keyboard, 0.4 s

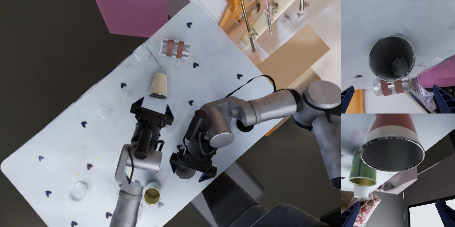R 60 762 -192, -21 75 -63, 95 0 -32, 97. L -64 826 84, 9 76 64, -94 -15 30, 100. Camera 930, 0 100 5, 100 0 0

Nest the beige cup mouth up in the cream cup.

R> d51 f2 w28 L> d7 f3 w8 k1 q7 j1
